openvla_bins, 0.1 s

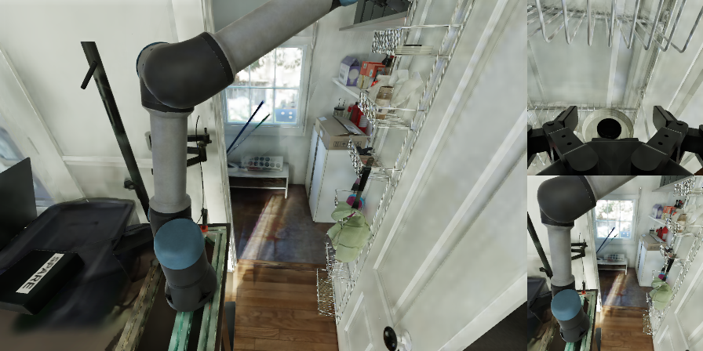R 352 -430 523, 86 51 -1, -26 41 -87, 85. Camera 650, 2 -84 -54

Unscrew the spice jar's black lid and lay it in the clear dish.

128 128 128 128 128 128 255
